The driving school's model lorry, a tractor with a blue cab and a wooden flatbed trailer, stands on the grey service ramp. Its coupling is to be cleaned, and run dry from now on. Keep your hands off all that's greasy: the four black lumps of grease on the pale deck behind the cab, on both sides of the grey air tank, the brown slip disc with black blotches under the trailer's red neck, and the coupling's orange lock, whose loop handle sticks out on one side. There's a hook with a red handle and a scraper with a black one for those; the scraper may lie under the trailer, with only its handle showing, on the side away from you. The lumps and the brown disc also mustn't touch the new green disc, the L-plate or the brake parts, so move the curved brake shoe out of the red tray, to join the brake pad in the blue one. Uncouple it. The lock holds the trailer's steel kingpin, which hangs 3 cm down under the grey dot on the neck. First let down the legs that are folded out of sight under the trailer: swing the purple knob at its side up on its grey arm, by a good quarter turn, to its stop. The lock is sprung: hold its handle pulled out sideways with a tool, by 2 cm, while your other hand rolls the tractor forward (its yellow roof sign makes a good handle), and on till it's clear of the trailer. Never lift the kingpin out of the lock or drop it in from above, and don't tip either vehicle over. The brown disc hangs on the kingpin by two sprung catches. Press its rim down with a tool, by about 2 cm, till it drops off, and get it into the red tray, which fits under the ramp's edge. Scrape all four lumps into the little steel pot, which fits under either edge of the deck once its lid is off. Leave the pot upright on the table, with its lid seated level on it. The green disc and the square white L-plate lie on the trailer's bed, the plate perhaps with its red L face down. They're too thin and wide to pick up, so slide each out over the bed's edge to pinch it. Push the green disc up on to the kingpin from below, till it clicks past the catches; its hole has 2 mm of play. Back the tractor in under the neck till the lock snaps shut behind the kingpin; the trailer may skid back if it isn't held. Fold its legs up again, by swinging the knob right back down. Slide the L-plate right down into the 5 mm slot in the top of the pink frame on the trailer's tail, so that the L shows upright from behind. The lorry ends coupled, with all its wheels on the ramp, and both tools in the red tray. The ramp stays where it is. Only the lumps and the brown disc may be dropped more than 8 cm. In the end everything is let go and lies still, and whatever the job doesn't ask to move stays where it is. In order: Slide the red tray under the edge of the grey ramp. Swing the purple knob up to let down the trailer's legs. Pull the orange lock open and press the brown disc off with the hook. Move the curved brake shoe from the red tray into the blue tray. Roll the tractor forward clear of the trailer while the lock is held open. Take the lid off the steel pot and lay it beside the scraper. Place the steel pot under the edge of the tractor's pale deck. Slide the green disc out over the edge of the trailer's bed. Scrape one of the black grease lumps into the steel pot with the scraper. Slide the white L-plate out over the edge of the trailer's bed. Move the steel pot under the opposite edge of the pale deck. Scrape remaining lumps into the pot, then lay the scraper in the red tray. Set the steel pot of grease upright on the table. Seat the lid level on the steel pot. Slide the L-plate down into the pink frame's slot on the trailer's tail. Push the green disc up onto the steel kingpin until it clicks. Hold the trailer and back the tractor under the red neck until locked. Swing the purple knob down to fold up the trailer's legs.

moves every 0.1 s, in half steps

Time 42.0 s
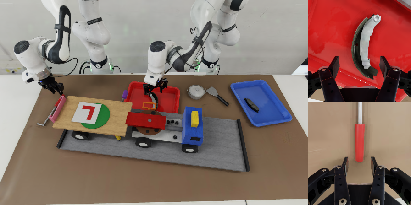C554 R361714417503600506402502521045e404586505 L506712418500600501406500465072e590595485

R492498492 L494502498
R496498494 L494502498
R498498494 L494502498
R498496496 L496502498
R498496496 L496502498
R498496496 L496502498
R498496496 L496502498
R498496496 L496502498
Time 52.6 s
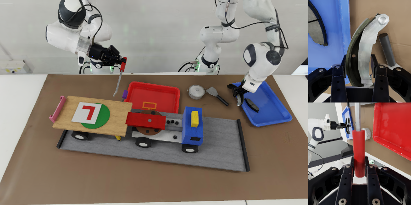C554 R468655424590544503456589509020e398593537 L634711418500599517402503479042e614587510

R588494499499490472490 L574484516492506502490
R590496499499490470490 L578482514492506500490
R600498499499490468490 L588484515490506500490
R582496498499492472490 L572484512490506500490
R582506498501494474490 L574486514490506500490
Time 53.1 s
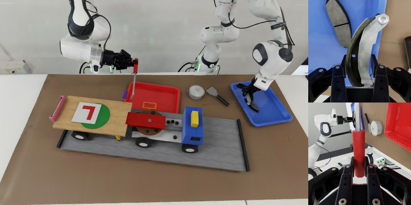C554 R482659426594532510467594512020e398590526 L649711420499599513402502479042e616587511

R584508496503494472490 L578488514490506500490
R594512499503494470490 L586490515490506500490
R578508496501494474490 L572488512492506500490
R564510494499496478490 L576492512490506500490
R552508492499498478490 L580496510490506498490
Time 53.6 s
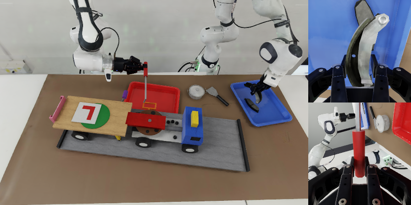C554 R493666428596523515474595517020e400587515 L661711422499600509402501478042e617587512

R550506491497498478490 L592502513488506498490
R542498491495498480490 L576502510492506498490
R532486489494498484490 L572518510492506498490
R524474487492500486490 L562528506492506498490
R520466487490502486490 L558534504492506500490
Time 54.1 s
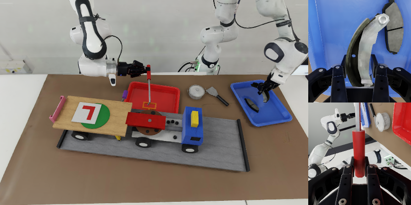C554 R498672428597519517478595520020e403586507 L676714426501600502402501479042e620588510

R518464489490502486490 L540540501494506500490
R518464491490502486490 L524538497
R518464491490502486490 L510534492
R518464491490502486490 L504524490
R518466491490502486490 L504518490
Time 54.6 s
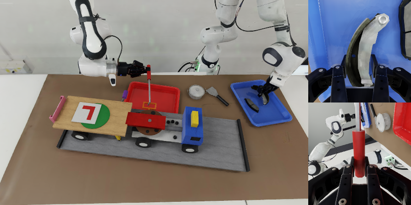C554 R498671428597519517478595520020e403586507 L679722427502600501402502480042e621588504

R518466491490502486490 L502514488
R518466491490502488490 L502514488
R518466493490500488490 L502514490
R518466493490500488490 L500516490
R516466490490502488490 L500512490
